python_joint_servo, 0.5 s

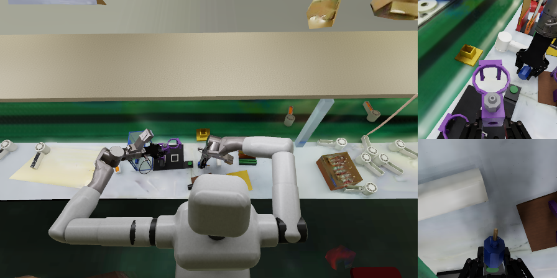R joints 91 7 -121 -75 -103 -43 -21, 425 66 36, 5 30 -95, -98 18 0, 28. L joints -15 79 27 -102 -51 16 -45, 444 254 171, 41 -71 -58, -87 -50 0, 30. Camera -139 25 1234, 52 -1 -85, -1 -100 0
right.servo_j([1.592, 0.128, -2.105, -1.303, -1.797, -0.749, -0.358])
right.gripper.move(0.028)
left.servo_j([-0.270, 1.373, 0.477, -1.776, -0.897, 0.284, -0.784])
left.gripper.move(0.030)

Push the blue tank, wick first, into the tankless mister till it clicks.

right.servo_j([1.615, 0.284, -1.991, -1.356, -1.496, -0.953, -0.256])
right.gripper.move(0.000)
left.gripper.move(0.000)
